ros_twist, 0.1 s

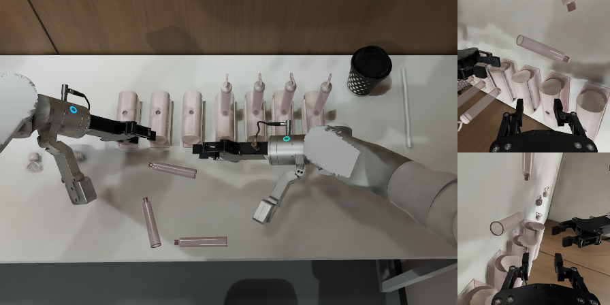R 510 42 89, 10 96 -28, -18 29 94, 34. L 531 168 110, 21 -60 -77, 14 80 -58, 42. Camera 146 3 872, 42 -1 -91, 1 -100 2

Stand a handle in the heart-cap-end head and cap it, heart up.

right_twist: {linear: {x: -0.014, y: 0.039, z: -0.029}, angular: {x: -0.55, y: -0.48, z: 0.38}}
right_gripper: {position: 0.034}
left_twist: {linear: {x: -0.014, y: 0.079, z: -0.026}, angular: {x: 0.28, y: -0.29, z: -0.54}}
left_gripper: {position: 0.043}
